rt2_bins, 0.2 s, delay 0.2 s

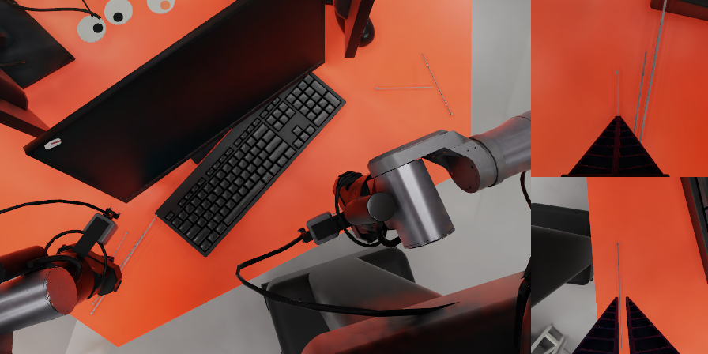R 180 -11 59, -3 18 -98, 99 16 0, 12. L 224 462 13, 13 -13 -98, -71 -70 0, 2. Camera 203 138 866, 10 -3 -99, -30 -95 0

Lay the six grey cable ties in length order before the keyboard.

0 128 128 128 128 128 128 229 128 127 129 128 128 128 255
